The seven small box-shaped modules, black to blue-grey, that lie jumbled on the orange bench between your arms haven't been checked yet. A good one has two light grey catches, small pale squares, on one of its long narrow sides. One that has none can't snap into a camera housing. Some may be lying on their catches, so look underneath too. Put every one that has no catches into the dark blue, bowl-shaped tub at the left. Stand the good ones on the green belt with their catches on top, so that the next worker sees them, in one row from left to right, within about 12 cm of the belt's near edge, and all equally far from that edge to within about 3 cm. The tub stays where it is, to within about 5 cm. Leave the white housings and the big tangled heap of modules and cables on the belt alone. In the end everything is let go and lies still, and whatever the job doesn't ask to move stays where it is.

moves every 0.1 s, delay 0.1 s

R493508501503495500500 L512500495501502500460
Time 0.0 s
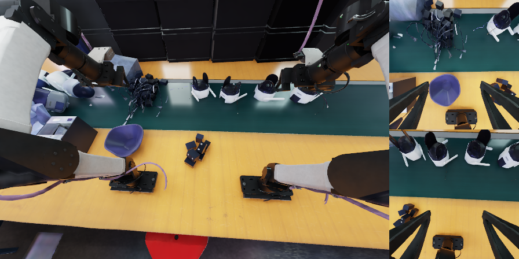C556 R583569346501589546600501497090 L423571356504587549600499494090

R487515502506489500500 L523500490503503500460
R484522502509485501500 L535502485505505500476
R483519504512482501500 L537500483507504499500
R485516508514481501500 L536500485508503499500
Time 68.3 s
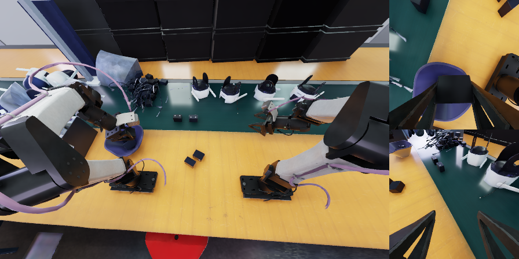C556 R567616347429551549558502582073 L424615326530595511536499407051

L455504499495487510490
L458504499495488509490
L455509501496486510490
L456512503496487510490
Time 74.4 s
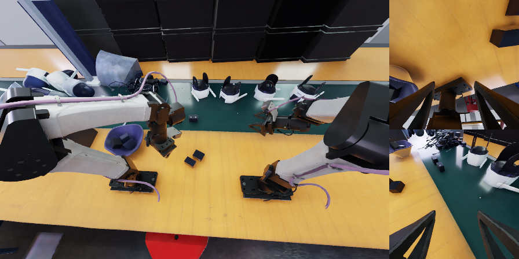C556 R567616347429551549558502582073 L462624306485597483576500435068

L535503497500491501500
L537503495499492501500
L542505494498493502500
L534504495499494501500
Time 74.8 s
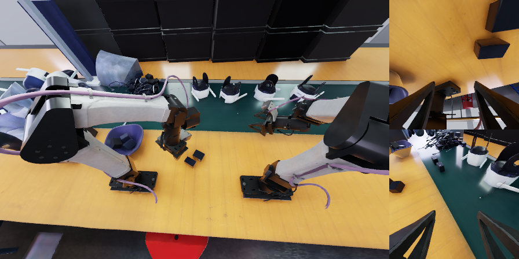C556 R567616347429551549558502582073 L472626304483596479579501439068

L529503496500494501500
L524501496500494501500
L524502497499495501500
L521502497499496501500
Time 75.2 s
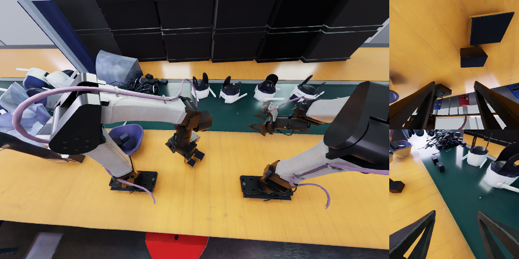C556 R567616347429551549558502582073 L481628302482596476581501441068

L517501497500496501500
L514500497500497501500
L512500498
L512500498
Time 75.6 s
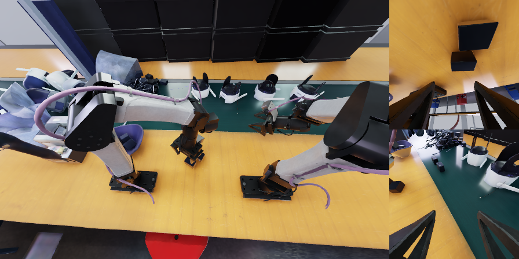C556 R567616347429551549558502582073 L486629301482595474582500443068

L511500498500498501500
L511500498
L508500499
L505499499
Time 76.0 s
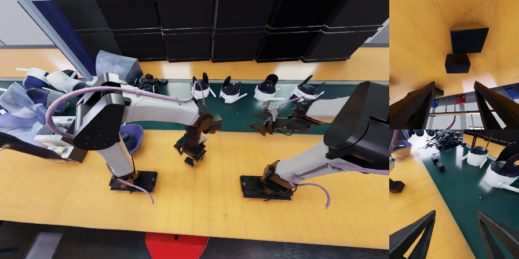C556 R567616347429551549558502582073 L489629301482595473583500444068

L503499499
L503498500
L502498500
L502498500
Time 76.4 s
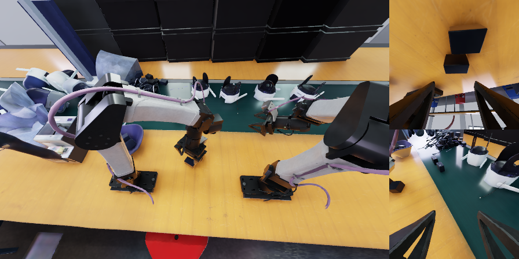C556 R567616347429551549558502582073 L490629300482595473583500445068

L501499500
hold
hold
hold
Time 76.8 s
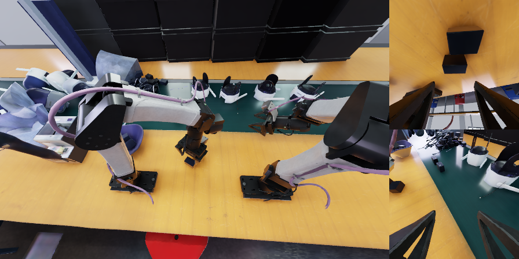C556 R567616347429551549558502582073 L490629300483595473584500445068

hold
hold
L500507499498500502500
L501515498496500503500
L501522498495500504500
